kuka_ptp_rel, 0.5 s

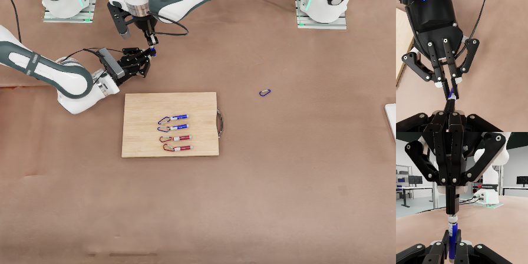R joints -38 65 52 -129 32 121 -144, 256 -148 86, -63 77 0, 77 63 -1, 13. L joints -40 45 -40 -83 30 116 -21, 252 -142 135, 0 0 -100, -91 -40 0, 2. Camera 872 23 1030, -32 0 -95, -1 100 0

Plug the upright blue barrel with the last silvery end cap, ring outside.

R: PTP_REL {A1 0.02, A2 0.03, A3 -0.08, A4 0.04, A5 -0.03, A6 -0.03, A7 -0.06}
R: GRIP(0.2)
L: PTP_REL {A1 -0.18, A2 0.21, A3 0.13, A4 0.15, A5 -0.04, A6 -0.14, A7 0.04}
L: GRIP(0.0)
